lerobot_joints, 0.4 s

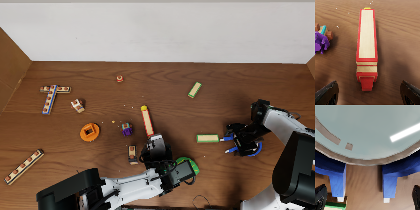R joints -15 107 63 -55 -13 57, 279 -292 25, -8 26 -96, -96 -28 0, 85. L joints -67 100 47 -25 -58 -76, 254 38 75, 83 24 -51, 28 -96 0, 61. Camera 54 4 754, 49 3 -87, 3 -100 -2
{"right_j1.pos": -14.8, "right_j2.pos": 106.5, "right_j3.pos": 63.3, "right_j4.pos": -55.2, "right_j5.pos": -13.0, "right_j6.pos": 56.8, "right_grip.pos": 95, "left_j1.pos": -67.4, "left_j2.pos": 100.0, "left_j3.pos": 47.0, "left_j4.pos": -24.8, "left_j5.pos": -58.4, "left_j6.pos": -76.0, "left_grip.pos": 68}

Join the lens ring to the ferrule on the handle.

{"right_j1.pos": -14.0, "right_j2.pos": 107.3, "right_j3.pos": 63.2, "right_j4.pos": -53.5, "right_j5.pos": -12.9, "right_j6.pos": 58.1, "right_grip.pos": 95, "left_j1.pos": -67.4, "left_j2.pos": 100.0, "left_j3.pos": 47.0, "left_j4.pos": -24.8, "left_j5.pos": -58.4, "left_j6.pos": -76.0, "left_grip.pos": 70}
